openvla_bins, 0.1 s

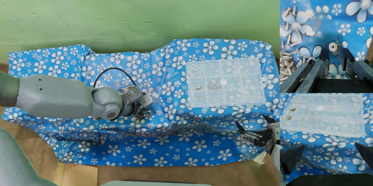R 402 93 742, -15 -55 82, 97 -24 2, 101. L 38 83 884, 48 17 86, 46 79 -41, 18. Camera 873, -9 -31 -95

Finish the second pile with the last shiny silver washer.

128 128 128 128 128 128 255 131 124 120 131 126 128 36
